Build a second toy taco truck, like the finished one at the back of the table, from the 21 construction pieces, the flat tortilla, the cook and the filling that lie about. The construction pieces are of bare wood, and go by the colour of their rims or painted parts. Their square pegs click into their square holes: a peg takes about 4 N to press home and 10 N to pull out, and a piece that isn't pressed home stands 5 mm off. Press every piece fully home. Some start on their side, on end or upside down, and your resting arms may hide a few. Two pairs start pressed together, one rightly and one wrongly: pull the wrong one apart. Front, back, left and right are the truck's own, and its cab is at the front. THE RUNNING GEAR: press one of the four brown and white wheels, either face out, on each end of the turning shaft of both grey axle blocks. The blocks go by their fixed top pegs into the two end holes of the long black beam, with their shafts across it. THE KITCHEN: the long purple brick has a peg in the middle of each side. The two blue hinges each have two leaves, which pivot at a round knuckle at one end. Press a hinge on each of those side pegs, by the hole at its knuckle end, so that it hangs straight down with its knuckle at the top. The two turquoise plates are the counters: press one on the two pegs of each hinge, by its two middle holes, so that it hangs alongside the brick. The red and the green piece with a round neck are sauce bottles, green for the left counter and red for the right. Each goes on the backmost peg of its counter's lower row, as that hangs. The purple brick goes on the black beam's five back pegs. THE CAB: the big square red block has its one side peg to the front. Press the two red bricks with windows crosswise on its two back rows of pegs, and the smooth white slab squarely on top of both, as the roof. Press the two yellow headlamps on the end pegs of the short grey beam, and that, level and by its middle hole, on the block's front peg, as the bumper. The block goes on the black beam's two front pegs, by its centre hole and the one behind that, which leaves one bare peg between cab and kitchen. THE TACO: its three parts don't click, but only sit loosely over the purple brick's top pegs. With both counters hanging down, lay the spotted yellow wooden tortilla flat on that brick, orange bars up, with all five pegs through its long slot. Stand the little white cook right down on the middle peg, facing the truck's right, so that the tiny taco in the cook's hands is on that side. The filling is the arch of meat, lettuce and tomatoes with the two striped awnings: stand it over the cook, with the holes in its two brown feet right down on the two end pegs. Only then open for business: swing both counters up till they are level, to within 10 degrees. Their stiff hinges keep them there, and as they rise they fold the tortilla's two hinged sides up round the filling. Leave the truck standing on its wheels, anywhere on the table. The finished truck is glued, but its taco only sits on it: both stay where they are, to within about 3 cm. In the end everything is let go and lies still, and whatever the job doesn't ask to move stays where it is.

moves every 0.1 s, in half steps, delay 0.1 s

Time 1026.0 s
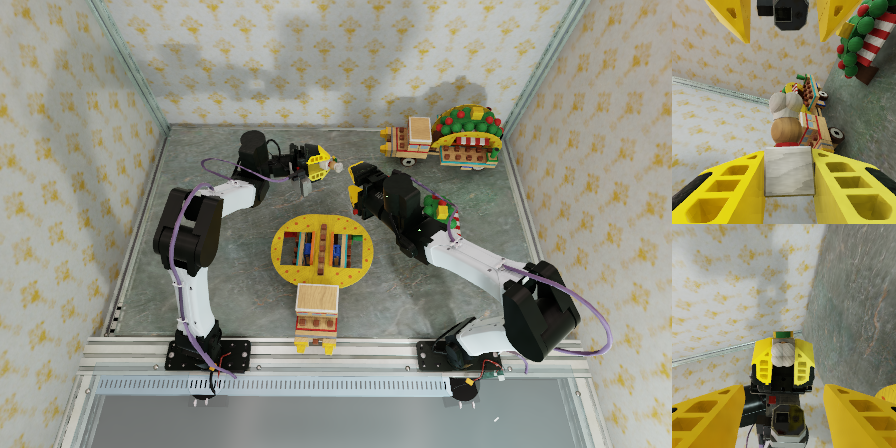C561 R512679382446526580503596471053 L498684398599503511500594467027

L504492490508506499490
L505494491508506499490
L503496492506504500490
L502496495
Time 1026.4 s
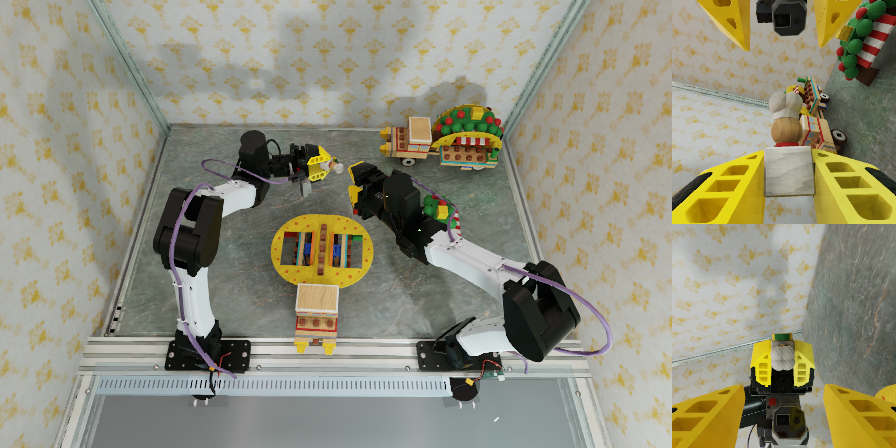C561 R512679382446526580503596471053 L499684397600503509500595470027

hold
hold
hold
R487504514504496505492
